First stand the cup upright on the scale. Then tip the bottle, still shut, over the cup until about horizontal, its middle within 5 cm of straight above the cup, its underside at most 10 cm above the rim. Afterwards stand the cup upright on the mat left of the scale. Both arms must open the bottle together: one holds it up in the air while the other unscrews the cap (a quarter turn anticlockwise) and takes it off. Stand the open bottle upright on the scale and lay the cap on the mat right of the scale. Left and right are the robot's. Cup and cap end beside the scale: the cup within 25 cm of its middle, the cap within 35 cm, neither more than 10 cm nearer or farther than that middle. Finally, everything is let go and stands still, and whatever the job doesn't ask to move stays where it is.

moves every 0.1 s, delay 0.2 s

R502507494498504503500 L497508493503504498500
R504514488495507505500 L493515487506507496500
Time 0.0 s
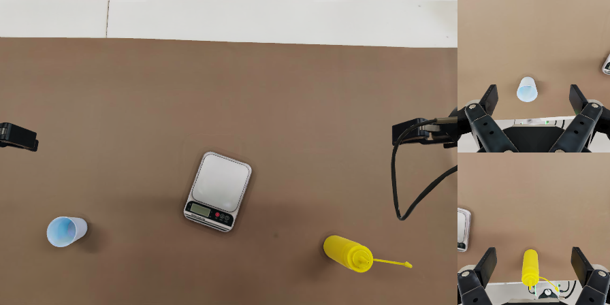C582 R588630272501600501600499494087e598583155 L404637272501600494600498493088e399585157

R507525478491514510500 L487528475512514491500
R510534470487519514500 L482537461517518487500
R514544461484525518500 L476547444522523484500
R517550454482529521500 L473554431526526482500
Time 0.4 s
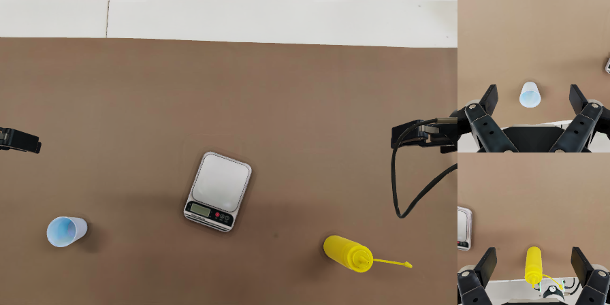C582 R590635269495600495599504485087e599583155 L402644271506600500598494481088e398584150

R518554449480532523500 L473560424529528480500
R518554445480533523500 L475563422530529479500
R517554444479534523500 L478564424531530479500
R515553444479534523500 L483562429531530479500
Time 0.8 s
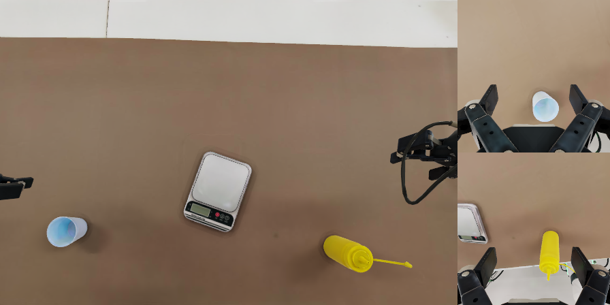C582 R595649260474595482590517460087e602583154 L393658258525596516588485455088e395583130

R512552444479534524500 L487559434531530479500
R511551444480534524500 L489556439531530479500
R507549443480534524500 L491549448529527480500
R504547444480535523500 L492542456527525481500
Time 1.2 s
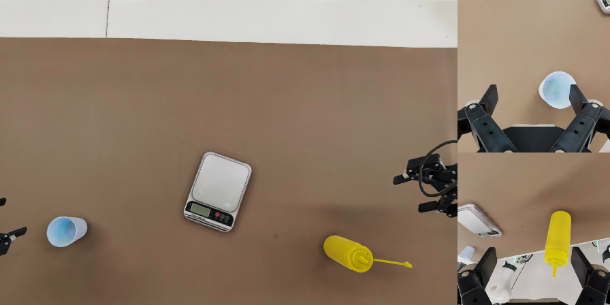C582 R603669244443578475563523426087e606583152 L381681233554580528562485423088e386587110

R498544443480535523500 L497530467522520484500
R493541443480535523500 L497522476518517487500
R488534448481532521500 L499512489511510492500
R485528452483529518500 L500506497506506496500
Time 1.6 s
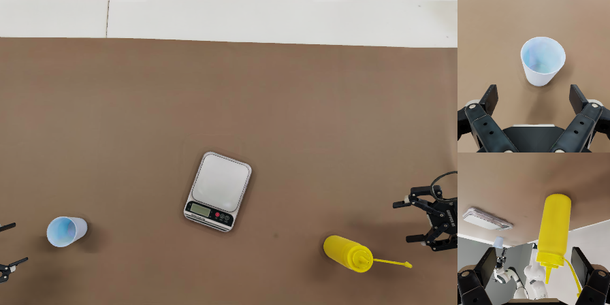C582 R605685227420557483531516406087e610583150 L378693220572562531542497409088e376590107

R483519463486524514500 L500499503503503498500
R483512471489520511500 L500496505502502499500
R487504484494514507500 L500495505
R491499493497510503500 L500496505
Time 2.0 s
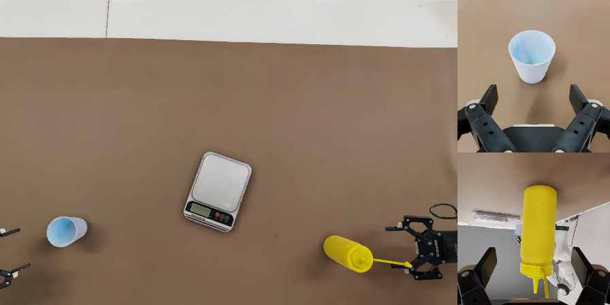C582 R602693213408540495506502400087e612583149 L378696218575559529537499407088e373591108

R495495500499507500500 L500497504
R497494503500505499500 L500499502
R497494503501505499500
R497495503501504499500
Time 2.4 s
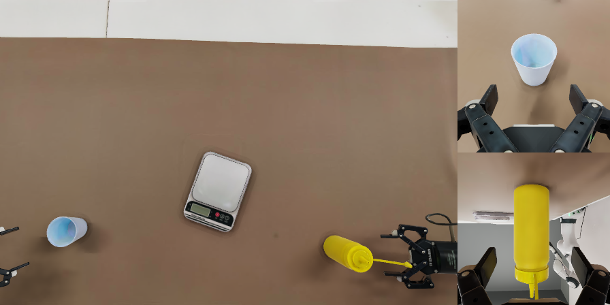C582 R600694210407537498502499400087e612583148 L378695219576558530537500407088e373591109

R497496501500504499500
R498497500
R499498500
hold
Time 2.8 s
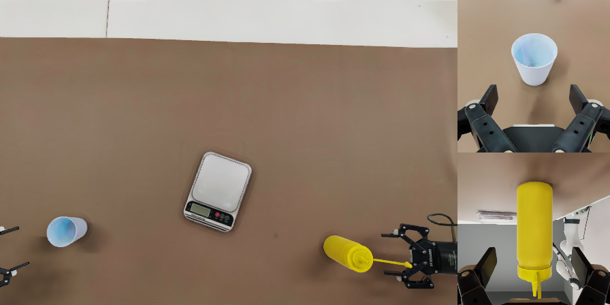C582 R600693211407538502498499400087e611582145 L378695219576558530536500407088e373590110

hold
hold
R500502501
R500502501
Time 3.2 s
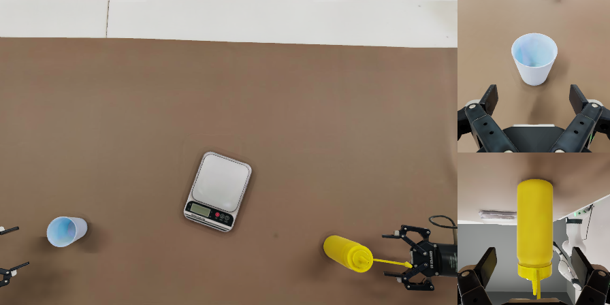C582 R599693211408538503497500400087e611582143 L378695219576558530536500407088e372590111

R500502501
R501502501
R501502501
R501502501
R501502501
R493507500 L508508503
R485511500 L515518505
R472517499 L526529509
R462521498 L533541512
R458520497 L535542511
R458517496 L533539510498500503500
R464512496502498500500 L526531508498500503500
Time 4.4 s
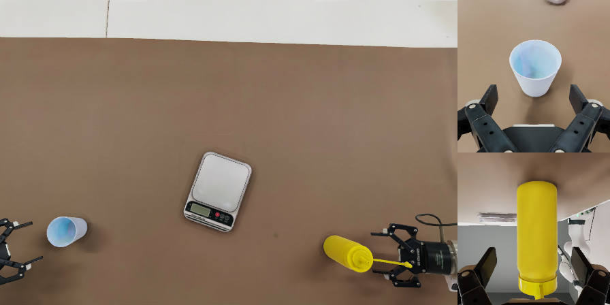C582 R591697212407538503496498400087e610582144 L387701223578555531536500407088e370590115

R470508497503498500500 L520524507499499503500
R478504497504498500500 L513518505499499503500
R483502498504498500500 L509514503499499503500
R487500498504499500500 L505511502500499503500
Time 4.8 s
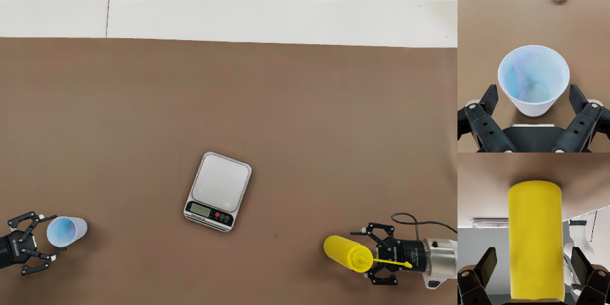C582 R581701212407537502496496400087e608582145 L396707226578555529536499407088e368589121

R490499498504499500500 L503510501500499503500
R492499497504499500500 L501510500500499503500e506497507
R494498497504498499500 L500510499500499503500e506497506
R495498497504498499500 L498510498499499503500
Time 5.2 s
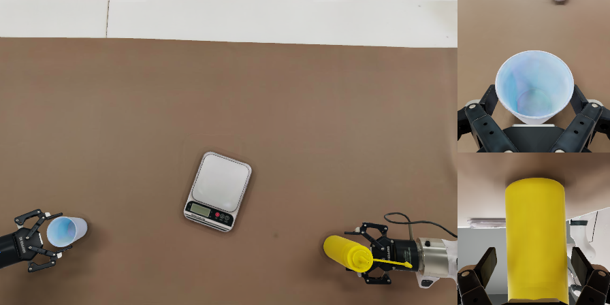C582 R579702212407537502496496400087e608582145 L398707227578555529536499407088e368589123

R496498498504498499500 L498510498499499503500
R496497498504498500500 L498510498499499503500
R496497498504499500500 L498509498499499503500
R498497498 L499508498499500503500
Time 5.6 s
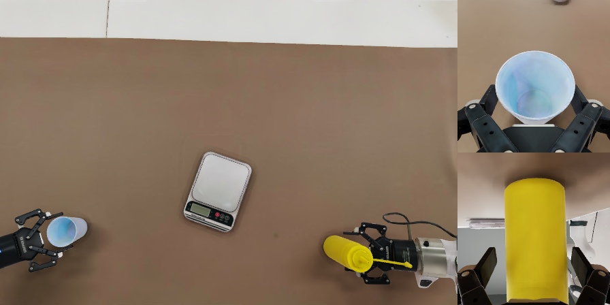C582 R578702212407537502497497400087e608582145 L398707227578555530536500407088e368588124

R499497498 L499506498
R501497499 L499503499
R501498500
hold
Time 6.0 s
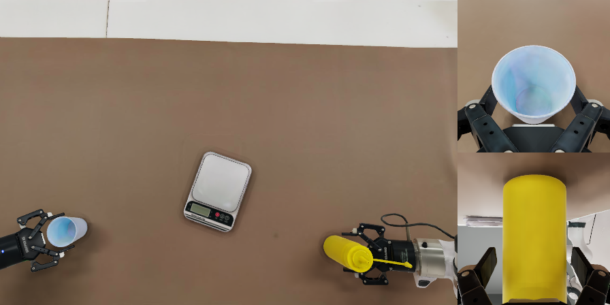C582 R577702211407537502498500400087e607582144 L398709226577557529536500407088e369588125

hold
hold
hold
hold
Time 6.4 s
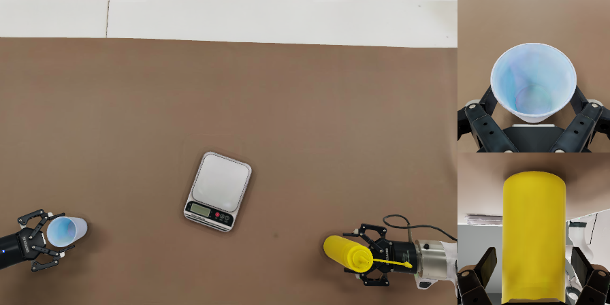C582 R577701211407537503497501400087e607581143 L398710226576558529536500407088e369588126

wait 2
L501498500
L501498500
R500501500499500500460 L501498500501500500460
R500501500499500500460 L501498500501500500460
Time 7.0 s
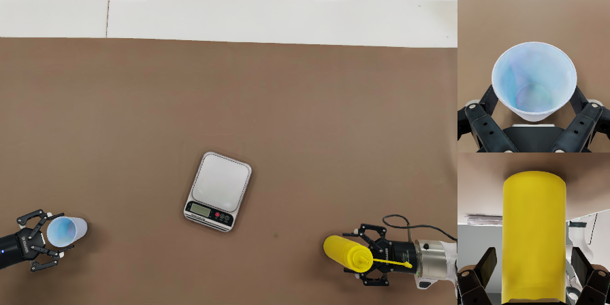C582 R577701211407537503497501400087e607581143 L397710226576558529536500407088e369588126

R500501500499500500460 L501498500500500500460
R500501500499500500460 L501499500500500499460
R500501500499500500460 L501499499500499499460
R500501500499500500460 L501499499500499499460
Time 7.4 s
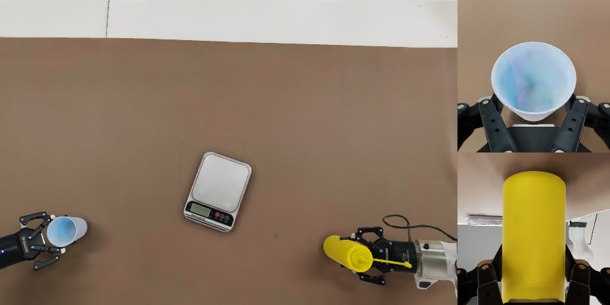C582 R577701211407537503497501400064e607581143 L397710226576558529536500407070e370588125

R500501500499500500460 L501499500500499499460
hold
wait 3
R500494501 L500492501
R500486501 L500485501
